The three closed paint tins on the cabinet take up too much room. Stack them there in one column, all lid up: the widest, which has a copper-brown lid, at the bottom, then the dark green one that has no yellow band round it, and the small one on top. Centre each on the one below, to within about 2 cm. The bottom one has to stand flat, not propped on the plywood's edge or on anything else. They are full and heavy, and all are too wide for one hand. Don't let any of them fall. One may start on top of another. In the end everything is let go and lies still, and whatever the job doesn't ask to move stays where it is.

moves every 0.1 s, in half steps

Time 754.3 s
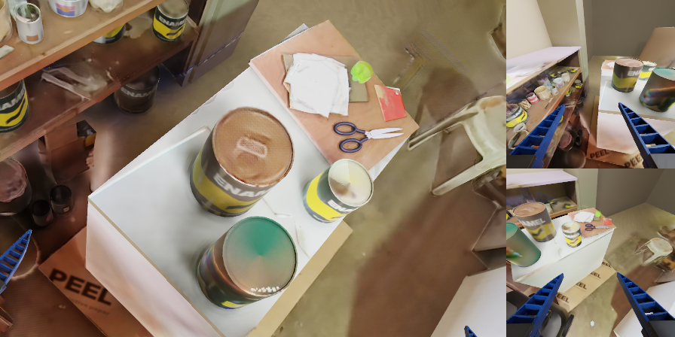C562 R668675260484559579598498522102e647640148 L464679295552524582585499447102e466690193

L505502503e499500502
L522506510500508500500e496500507
L546514520503516499500e490502513
L567520527503522499500e489502519
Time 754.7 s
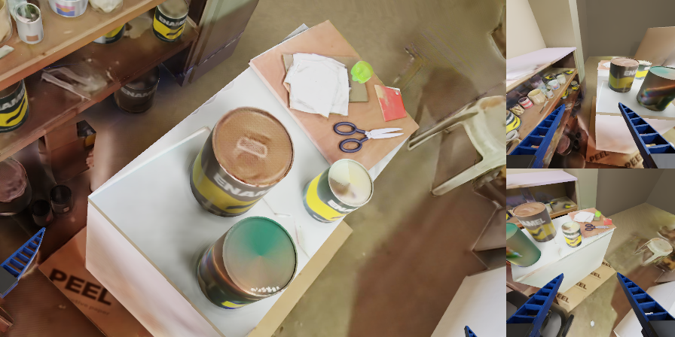C562 R668675260484559579598498522102e647640148 L471681297558523578580500441102e465690195

L587526529501528498500e486502524
L606528528503534499500e483502530
L619532522504536498500e483502530
L629538512504538498500e484502532
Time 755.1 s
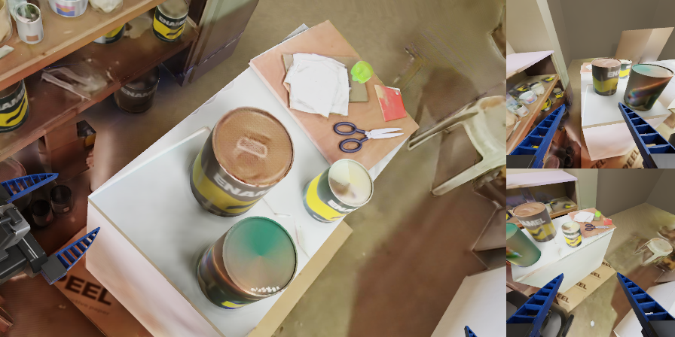C562 R668675260484559579598498522102e647640148 L493687302575521563564501423102e462691200

L636540499502540497500e484502532
L637540486502542497500e485502535
L633542472501540498500e486500533
L627542459499536497500e487500527
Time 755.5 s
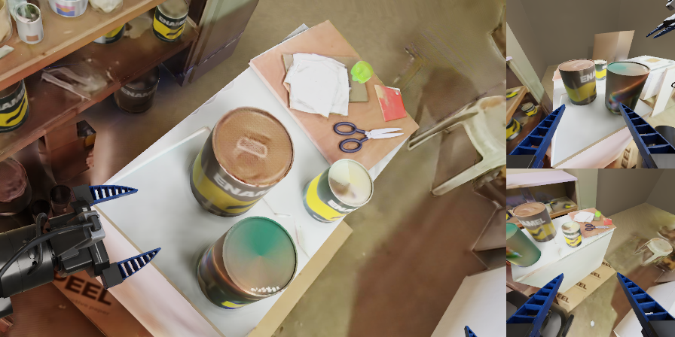C562 R668675260484559579598498522102e647640148 L517695300589519542543501410102e459691206

L617540449499534497500e489498524
L602536446499532497500e491498525
L585530447499528497500e492498523
L566526453498522499500e493498517
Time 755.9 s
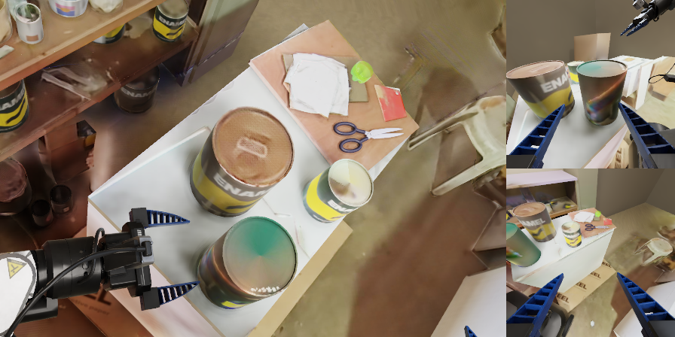C562 R668675260484559579598498522102e647640148 L540703288597517519520501402102e457690211

L547520462498516499500e496498511
L527510476500510500500e497500505
L509504492e499500502
hold
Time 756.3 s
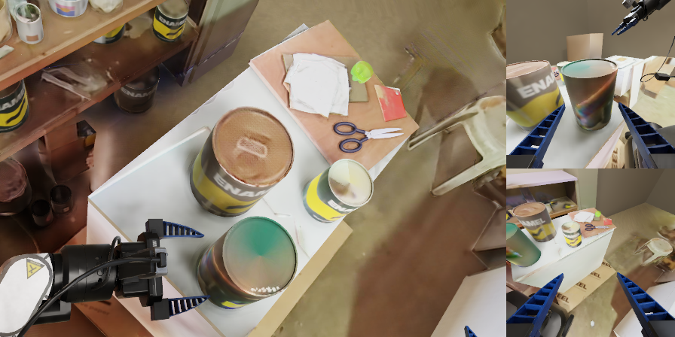C562 R668675260484559579598498522102e647640148 L545705284598517514514500401102e457690212

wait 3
R497504501e500504500
R492516502501496503500e501516503
R480530507503492506500e501532505
R470544513506490510500e502548508
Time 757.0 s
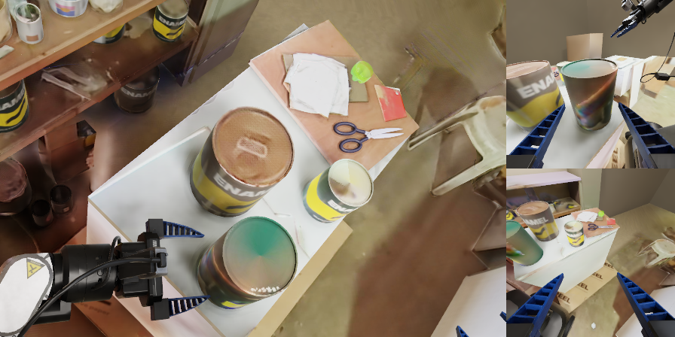C562 R665680261479557579597500526102e647644149 L545705284598517513514500401102e457690212

R455556518509484512500e501560514
R438564524510480515500e502570520
R418568531511476518500e502578529
R398564538513470517500e500582537
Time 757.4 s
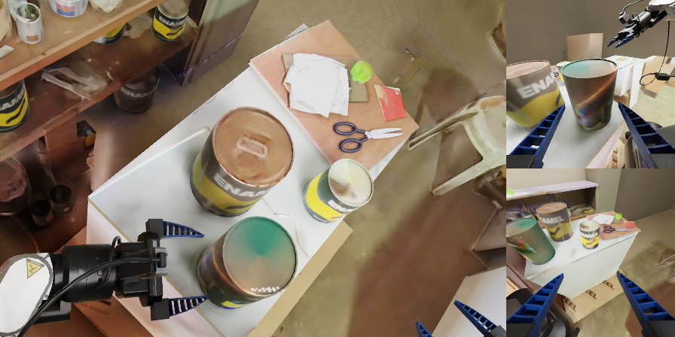C562 R651693266461549578591506541102e647658153 L545705284598517513514500401102e457690212

R379560542515466518500e500584544
R362552544518462517500e498584552
R352540542519460515500e497580558
R346528536519458515500e495572562
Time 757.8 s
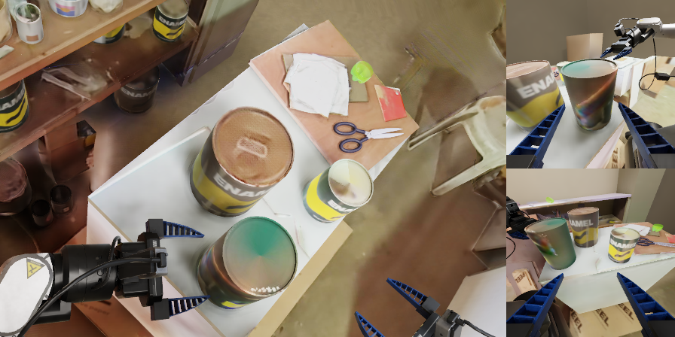C562 R623703274436535569575508565102e647674163 L545705284598517513514500401102e457690212

R346516527520458514500e494564563
R357508517519460511500e491556560
R371502509517464510500e492546555
R392498503516470509500e492536546
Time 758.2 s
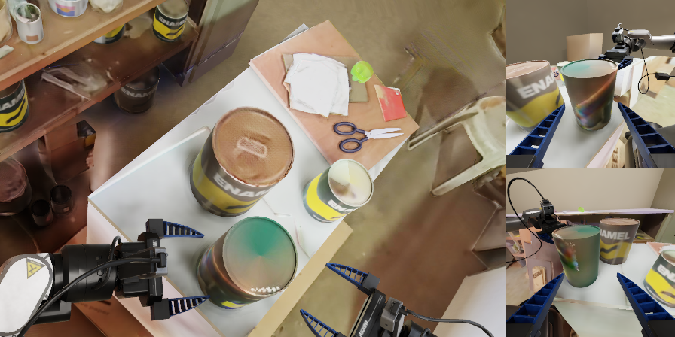C562 R595705277418521553554503584102e645684174 L545705284598517513514500401102e457690212

R420496498511478504500e494526535
R453498498506486501500e495514520
R479496500503494502500e499506511
R495498501
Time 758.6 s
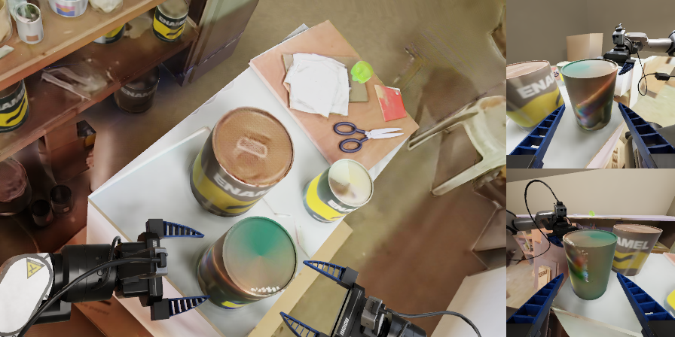C562 R586705276413518546547500588102e644687178 L545705284598517513514500401102e457690212

hold
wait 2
R496500502 L504500500
R493500505 L509500500
R487502506 L512500502
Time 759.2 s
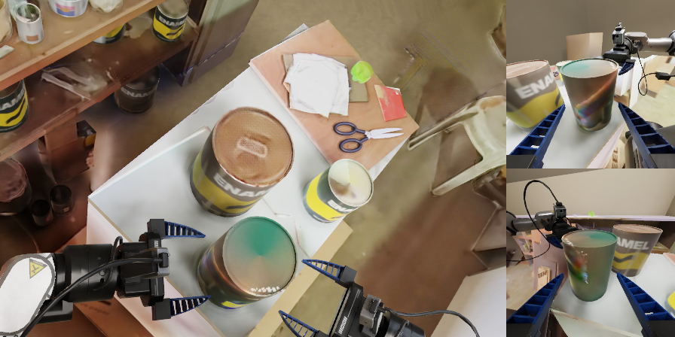C562 R585705277413518547547500588102e644688179 L546705284597518513513500401102e457691212

R484502507 L515498502
R483500506 L515498502
R485500505 L512498502
R488500505 L512498502
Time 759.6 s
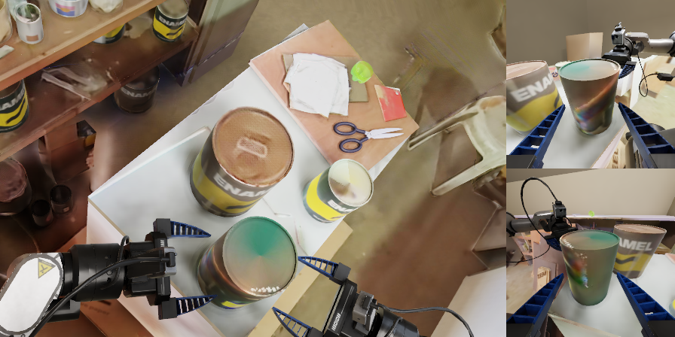C562 R583706278413518547547500588102e643689180 L548705284598518513513500401102e458691213

R488500505 L512500502
R488498505 L511498501
R491498504 L509498500
R491500504 L509498500
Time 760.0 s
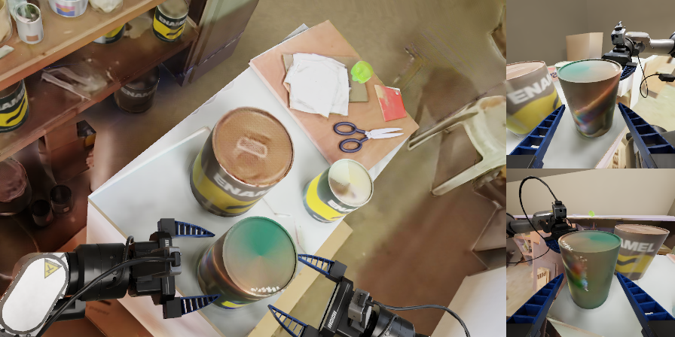C562 R581706280413517546547500588102e643689181 L550706285598518513513500401102e458692214

R491500504 L508498502
R492498502 L506498501
R494498503 L506498501
R494500503 L508498502
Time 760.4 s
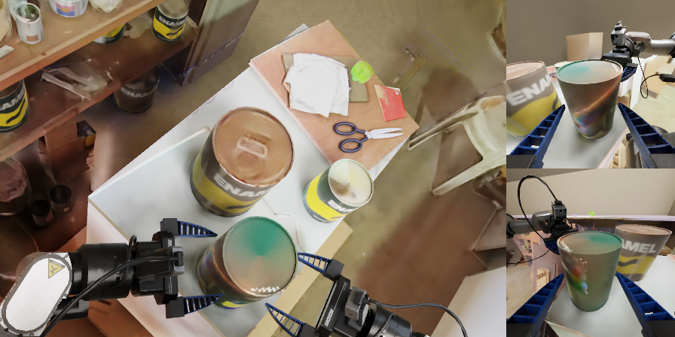C562 R579706280413517546547500588102e643690181 L551706285598518513513500401102e459693215

R494500503 L508498502
R494500503 L509498500
R494500503 L509498500
R492498502 L509496500
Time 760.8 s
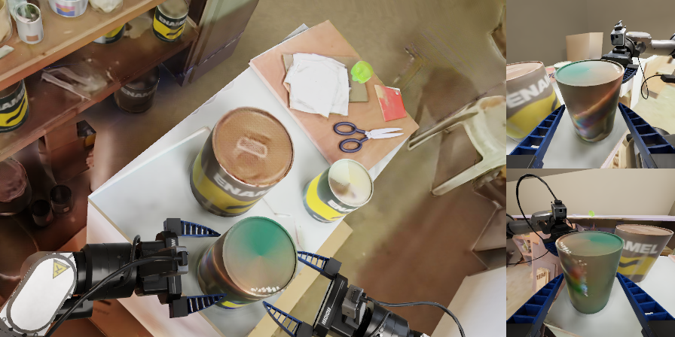C562 R578706281413518546547500588102e642690182 L552706285598518513513500401102e459693215

R492498502 L508496502
R492498502 L506498501
R495500501 L506498501
R496498502 L504498500
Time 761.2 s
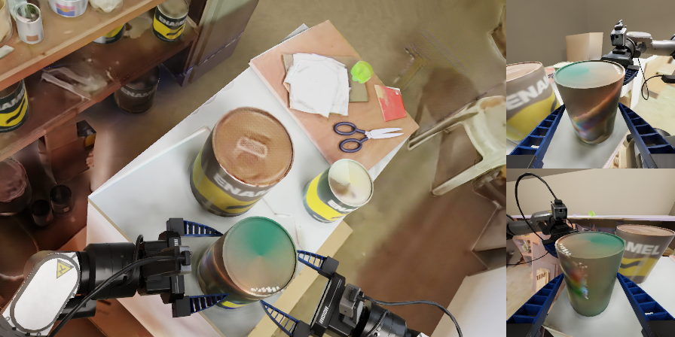C562 R577706281413517546547500588102e642691182 L553706285598518513513500401102e460693216

R497498501500500500495 L502498501498498499495
R497500501500500500495 L502498501498498499495
R500500500500500500494 L503498499500500500494
R500500500500500500494 L501498498500500500494
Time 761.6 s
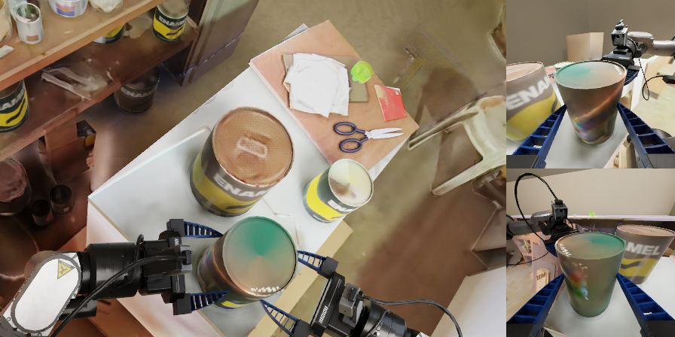C562 R577706281413517546547500588100e642691183 L554706286597518514514500401096e460693216

R499500502500500500495 L501498498501500498494
R499500502500500500495 L501498498501500498495
R500500500500500500507 L501498498498500499494
L501498498498500499507
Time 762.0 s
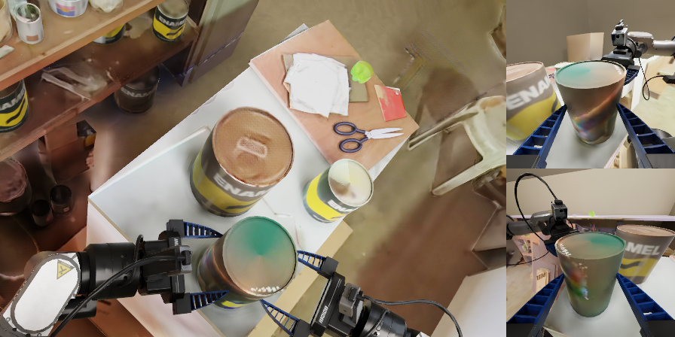C562 R577706281413517546547500588099e642691183 L554706286597518514514500401095e460693215

hold
L504498498
L504498498
L502498497
L502498497
L503498499
L503498499
L504498498
L504498498
L501498498
L501498498
L504498498
L504498498
L503498499
R494496499502498501504 L506494494499502497504
R489490496 L510488490499504497500
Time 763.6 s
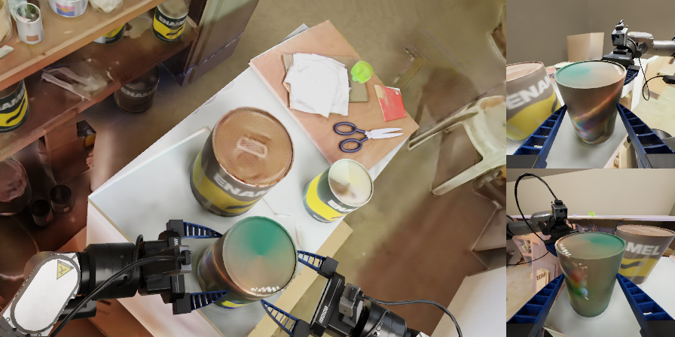C562 R577706281413517546547500588099e642691183 L553706286597518514514500401095e460693215

R484486496502496504500 L514484487500504496500
R481480494504494505500 L518480485501506494500
R478476494503494506500 L518476485502506492500
R478472494503494506500 L521472484502506492500
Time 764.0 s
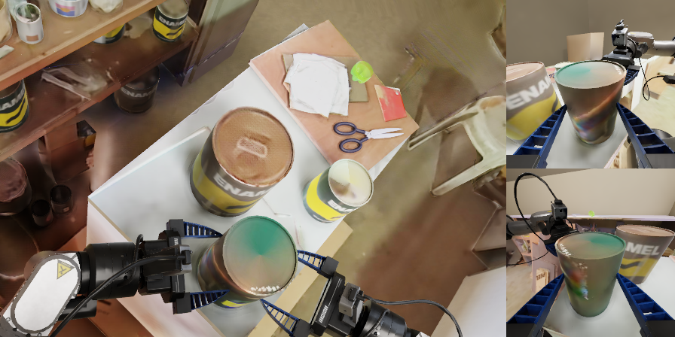C562 R577706282413518546547500588099e642691183 L554706286597518514515500401094e460693215

R476468493505494507500 L521466484500506491500
R475462495505494507500 L521462484500506491500
R476454493505494507500 L521454484503506490500
R474446492506494506500 L520448481503508490500
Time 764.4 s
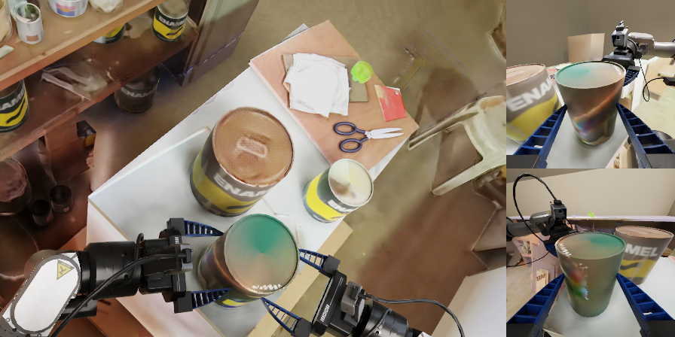C562 R577704282413517547548501588099e642691183 L554704286597517515515500401094e460693216

R475442491506494506500 L520444481502508492500
R475442491506492506500 L518442480501508494500
R476442489506492506500 L519442479502508492500
R476450489506492506500 L519452479502508492500
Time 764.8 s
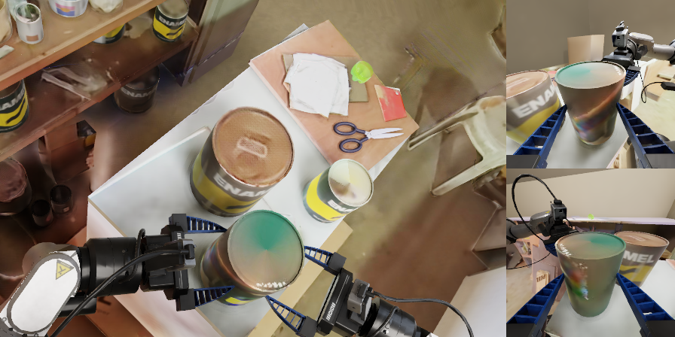C562 R577698282413517547548500588099e644690183 L554698287597517515515500401094e458692217

R476450489506494506500 L519452479502508492500
R476444489506494506500 L517446478501508494500
R477440487506492506500 L517442478502506492500
R477442487506492506500 L517444478502506492500
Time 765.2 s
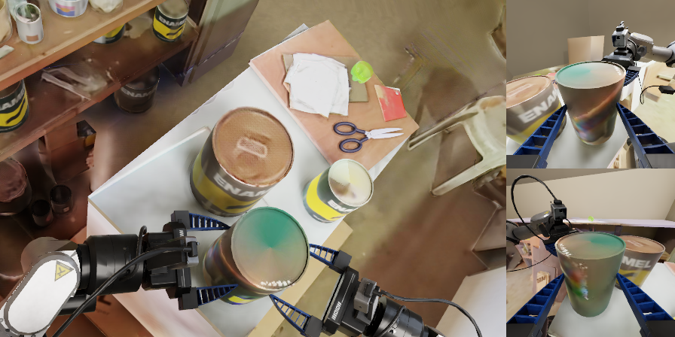C562 R577693282413517547548500588099e646689184 L554693286597517515515500401094e456691218

R477450487506494506500 L517452478501508494500
R477448487504494505500 L517452478501508494500
R477444487504492505500 L517448478501506494500
R476442489506492506500 L516444479504506493500
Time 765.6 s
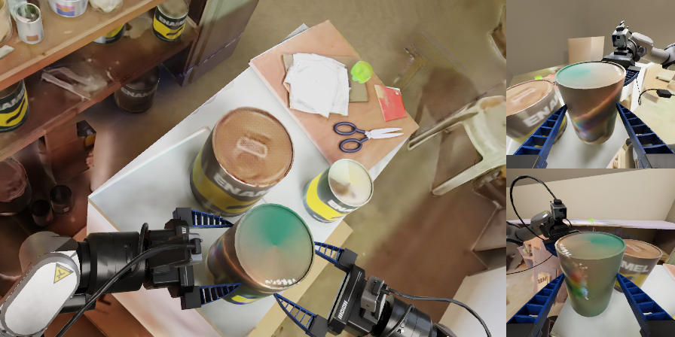C562 R577688282413517547548501588099e648688185 L554688286597517515515500401094e455690220

R477442487506494506500 L516444479502508492500
R477446487506494506500 L517448478501508494500
R477446487506492506500 L516448477501506494500
R478444485504492505500 L516446477501506494500
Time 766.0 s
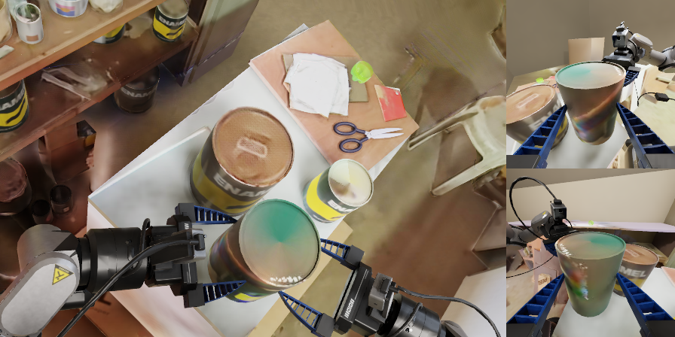C562 R577682282413517547548501588099e651686186 L554682286597517515515500401094e453688222

R478442485504494505500 L516446477503508495500
R480444486506494506500 L515446478504508493500
R480448486506492506500 L515452478504508493500
R478448485504492505500 L514452476501506494500
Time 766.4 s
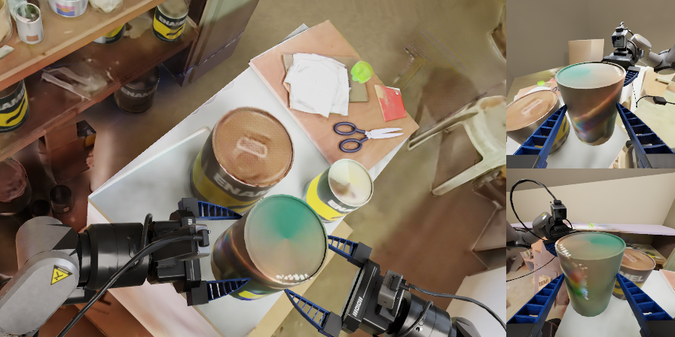C562 R577676282413517547548501588099e653685189 L554676287597517515515500401094e451686225

R478446485505494503500 L514450476500506496500
R480444486507494504500 L513448477503508495500
R480444486507494504500 L515448478503508495500
R481450485504494505500 L514452476501506494500
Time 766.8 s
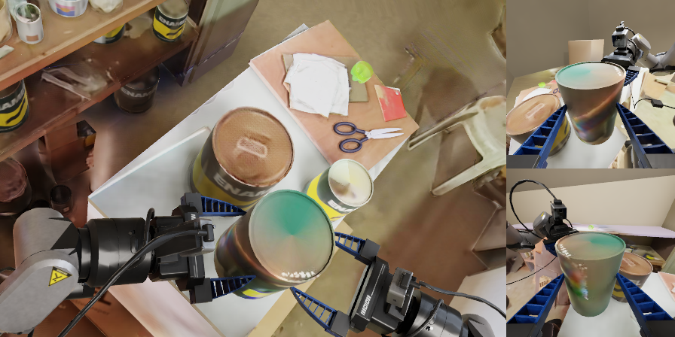C562 R577670282413517547548500588099e656683191 L554670287597517515515500401094e449684229

R481450485504494505500 L514454476501506494500
R480448486504494505500 L513452477501506494500
R482446487507494504500 L512448479503506495500
R482446487507494504500 L513448477503506495500
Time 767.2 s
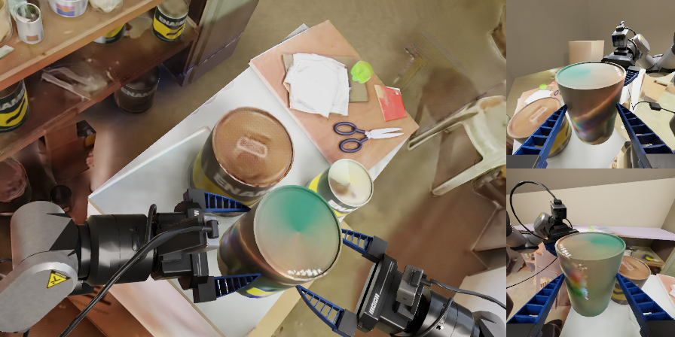C562 R577664282413517547548501588099e659681194 L554664286597517515515500401094e447682232

R483452486504494505500 L513454477501506494500
R482452487504494505500 L512456479501506494500
R483450490505494503500 L513454482501506494500
R483448493505494503500 L512452484503506495500
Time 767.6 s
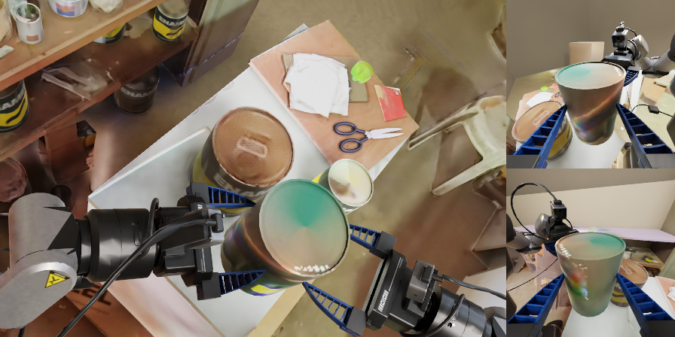C562 R577658282413517547548501588099e662678198 L554658287597517515515500401094e446679236

R483450490505494503500 L512452484503506495500
R484460488504494505500 L511462481503506495500
R482464495504496505500 L510466487502506497500
R482462503504496505500 L510466494500506496500
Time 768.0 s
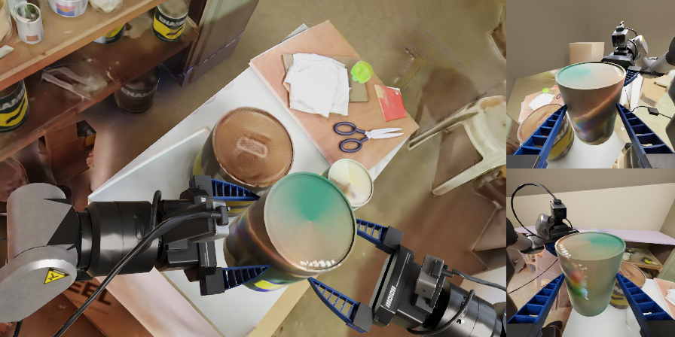C562 R577654284413517547548500588099e664676202 L554653288597517515515501401094e445676240

R482460508505494503500 L511462501501506494500
R481464505504494505500 L510468499500506496500
R482472508504494505500 L510474499500506496500
R481476512502494504500 L510480503500506496500
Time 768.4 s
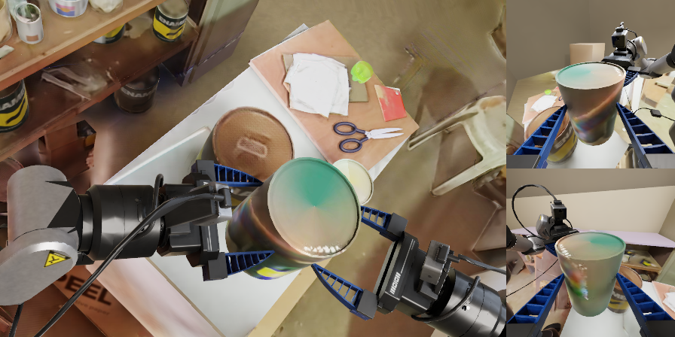C562 R577651288413516547547500588099e666674207 L553650293597517515515501401094e445674244

R480476514503496502500 L509480508500506496500
R480474514505496503500 L509480508500506496500
R480476507504494505500 L510482499500506496500
R481478510504494505500 L511482501500506496500
